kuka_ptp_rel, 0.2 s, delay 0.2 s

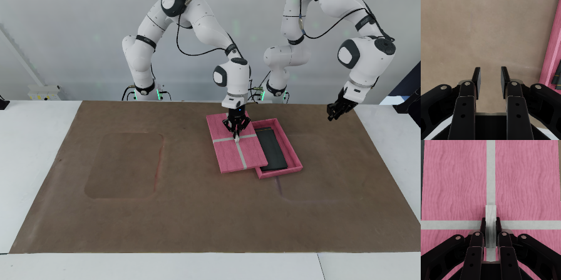R joints -65 -46 109 -110 38 140 20, 447 107 90, 41 5 -91, 20 -98 3, 15. L joints 0 -21 10 -135 5 116 -2, 424 538 197, 0 1 -100, 23 -97 -1, 28. Camera 1056 -56 894, -58 4 -81, 2 100 3

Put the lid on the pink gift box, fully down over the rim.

R: PTP_REL {A1 -0.69, A2 -0.60, A3 0.69, A4 0.90, A5 0.02, A6 -0.03, A7 0.51}
R: GRIP(0.1)
L: PTP_REL {A1 0.04, A2 0.04, A3 0.01, A4 -0.04, A5 -0.02, A6 0.06, A7 -0.01}
L: GRIP(27.5)
